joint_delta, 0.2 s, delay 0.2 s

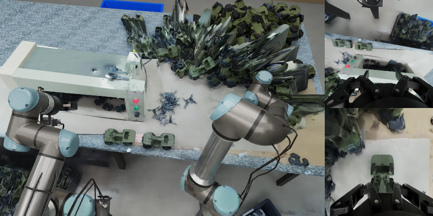R joints 51 -68 105 -127 -90 -123, 531 -563 63, 0 0 -100, -99 11 0, 53. L joints 73 -127 113 -103 -83 -15, 368 365 415, 47 -1 -89, 1 100 0, 88. Camera -202 -26 1269, 54 -3 -84, -5 -100 0

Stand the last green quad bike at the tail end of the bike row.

R500502501497500500447
